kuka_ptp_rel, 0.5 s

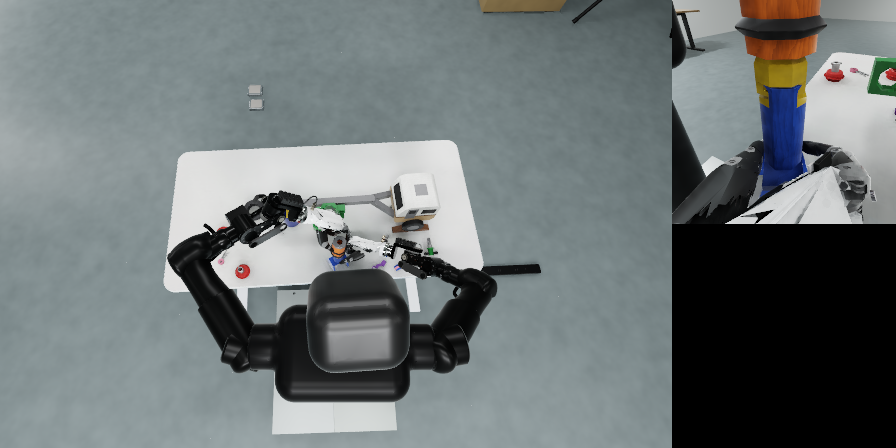R joints 44 -27 4 77 -62 2 27, 295 4 78, -47 85 -26, 87 48 0, 31, tips -17 117 199, -17 166 214, -29 117 165, -49 121 160, -70 124 156. L joints -85 36 -9 -90 74 -39 -19, 293 4 231, -62 -33 -71, 50 -87 -3, 39, tips 19 100 206, 21 170 209, 30 114 158, 51 119 153, 72 125 149. Camera 2 26 1207, 35 -1 -94, 0 -100 1

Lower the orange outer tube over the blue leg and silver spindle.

R: GRIP(0.0)
L: PTP_REL {A1 0.27, A2 -0.33, A3 1.76, A4 0.14, A5 0.63, A6 1.94, A7 -0.50}
L: GRIP(0.0)
